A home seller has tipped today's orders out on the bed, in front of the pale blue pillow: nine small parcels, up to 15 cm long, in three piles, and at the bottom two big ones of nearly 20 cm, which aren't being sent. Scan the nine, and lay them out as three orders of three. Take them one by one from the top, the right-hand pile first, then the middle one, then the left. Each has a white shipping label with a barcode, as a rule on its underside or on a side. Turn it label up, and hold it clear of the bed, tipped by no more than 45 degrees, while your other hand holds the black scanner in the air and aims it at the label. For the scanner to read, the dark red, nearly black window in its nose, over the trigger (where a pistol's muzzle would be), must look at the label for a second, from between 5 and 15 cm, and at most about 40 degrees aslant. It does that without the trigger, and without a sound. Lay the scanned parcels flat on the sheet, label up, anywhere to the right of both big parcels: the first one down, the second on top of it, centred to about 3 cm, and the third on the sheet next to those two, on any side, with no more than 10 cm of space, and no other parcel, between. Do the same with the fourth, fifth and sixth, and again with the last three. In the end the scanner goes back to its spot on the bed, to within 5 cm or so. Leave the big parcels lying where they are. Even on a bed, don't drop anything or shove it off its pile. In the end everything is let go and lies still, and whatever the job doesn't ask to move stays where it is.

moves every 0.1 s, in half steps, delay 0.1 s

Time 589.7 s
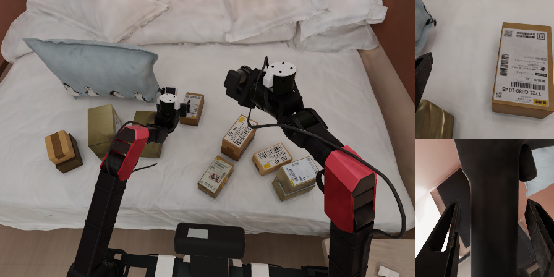C559 R519623375455527585460579453044 L463687409505539592600504493098

L454496476500492500500
L443496471503492497500
L433500464502492495500
L445498475501494496500
L448500473501494496500
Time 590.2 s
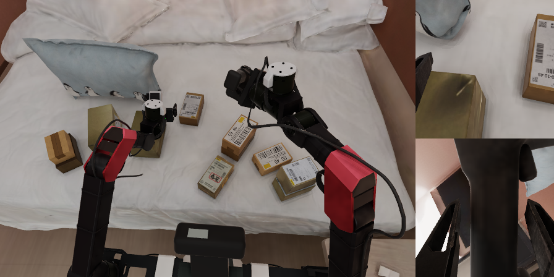C559 R519623375455527585460579453044 L449686403499539592600502501098

L443498469502494495500
L433498464501492496500
L445500475501492497500
L447498474501494497500
L443498469502494495500
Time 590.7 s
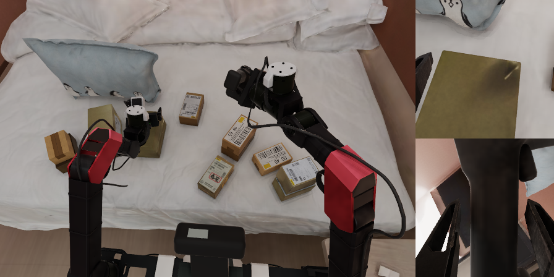C559 R519623375455527585460579453044 L435686396495538592600499506098

L434498463502492493500
L447498474501494496500
L448500473501494497500
L441498470502494495500
L433498464502492495500
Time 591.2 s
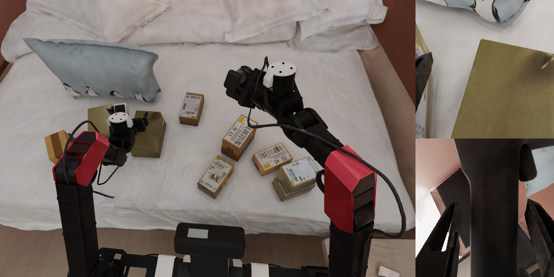C559 R519623375455527585460579453044 L423686390492537593599494510098

L444498473501492497500
L450498473501494497500
L443498469502494495500
L433498464502492495500
L444498473501492496500
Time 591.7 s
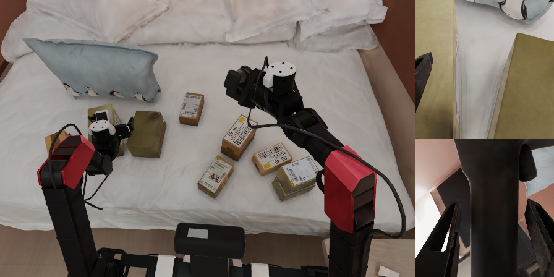C559 R519623375455527585460579453044 L409685383489535593598490515098

L449498475501494496500
L441496472503494497500
L431500467503490497500
L447502474501492497500
L450504477500492500500
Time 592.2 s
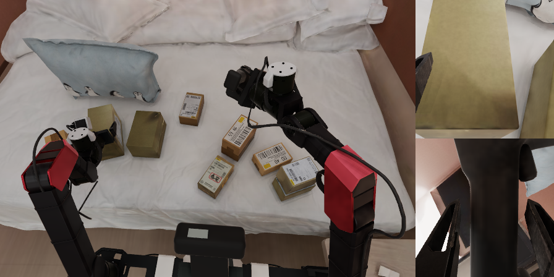C559 R519623375455527585460579453044 L394685376484535592597487522098

L439502477500492500500
L429504472500490500500
L446504478501490502500
L450508484499492504500
L441512482498492505500
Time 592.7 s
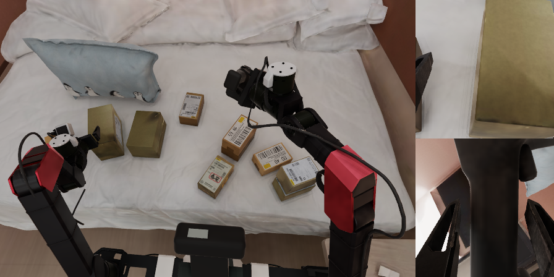C559 R519623375455527585460579453044 L380685371477534591595486528098

L425518479498488505500
L444512485498490505500
L449512488498492505500
L439512487498490507500
L430516486497488510500
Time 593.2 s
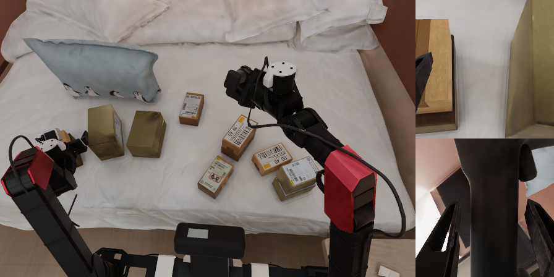C559 R519623375455527585460579453044 L367689367470535589593491536098

L444514490498490507500
L456510494498492507500
L460506495498494507500
L460506495499494504500
L466506493499494504500
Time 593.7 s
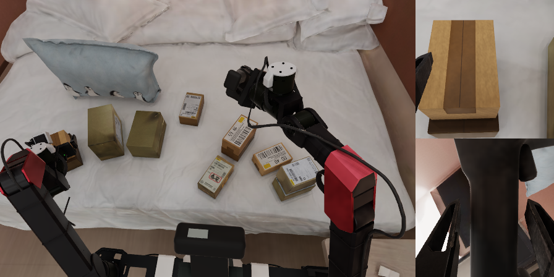C559 R519623375455527585460579453044 L355692364461535585590496542098

L475508496499496503500
L480506498499496503500
L482502498
L484504497499498503500
L482506498499498503500
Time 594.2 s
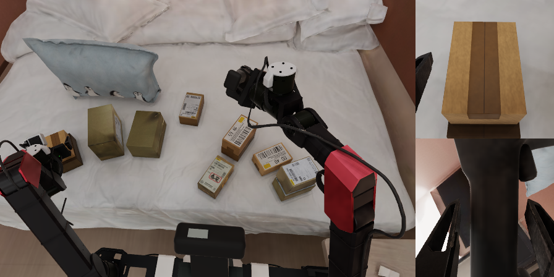C559 R519623375455527585460579453044 L349693363458535584589498546098

L482506498499498503500
L489504498
L496502499
hold
hold
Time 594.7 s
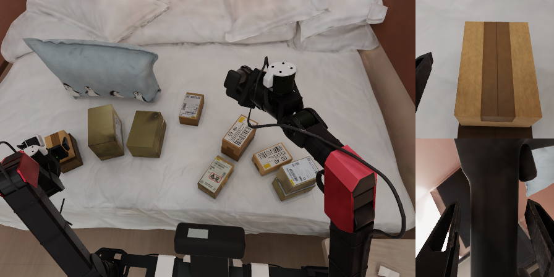C559 R519623375455527585460579453044 L347693363456535583588499547098

hold
L496530508499498503500
L493558515
L495560510
L497552510
L496542514
L496538514
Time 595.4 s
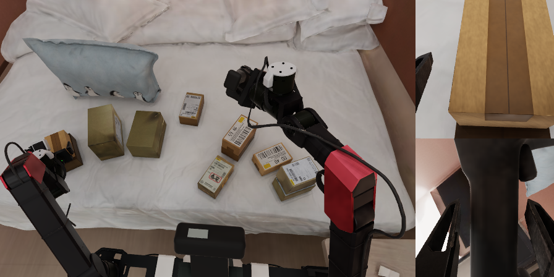C559 R519623375455527585460579453044 L344705364455535582588500548098

L499540509
L498518507501500502460
L500502506501500502460
L501496504501500502460
L501496502503500501460
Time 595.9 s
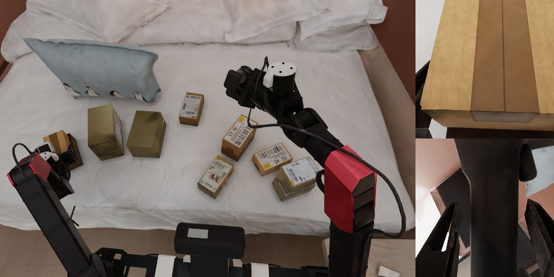C559 R519623375455527585460579453044 L344711365455536582588500548078

L501494502503500501460
L501494502503500501460
L503474497499498498490
L506450492
L522426465492494490490
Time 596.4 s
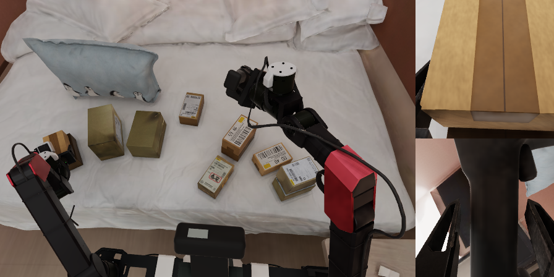C559 R519623375455527585460579453044 L344709365455537581587500549078

L535424437485490480490
L528450452488494485490
L511474483
L501506496
L499508498
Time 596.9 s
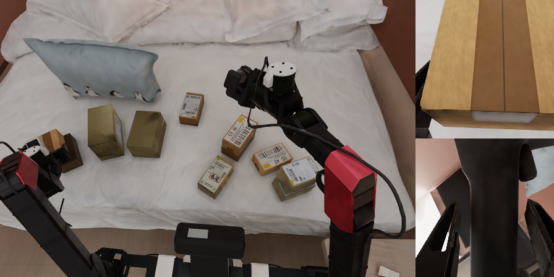C559 R519623375455527585460579453044 L349697358455545577585497552078

L499504498
hold
hold
L524500483490494491490
L550500466478488480490
L568492459474490475490
